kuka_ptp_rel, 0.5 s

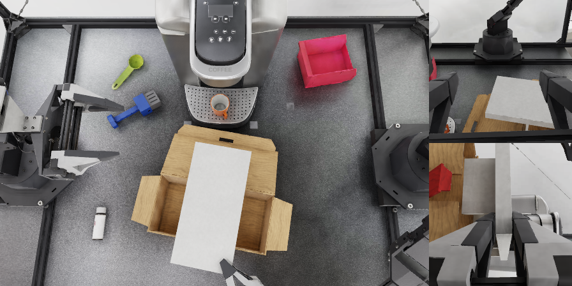R joints 50 45 -7 -85 98 36, -219 -6 148, 76 65 1, -3 3 100, 13. L joints -1 -56 71 -5 -16 2, -3 173 312, 0 -100 4, -100 0 3, 71. Camera -165 1 815, 27 2 -96, 1 -100 -2

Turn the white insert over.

R: PTP_REL {A1 0.02, A2 -7.10, A3 -1.25, A4 -1.51, A5 0.54, A6 -8.45}
R: GRIP(0.0)
L: PTP_REL {A1 0.24, A2 0.28, A3 -2.43, A4 -10.21, A5 8.38, A6 2.50}
L: GRIP(58.5)
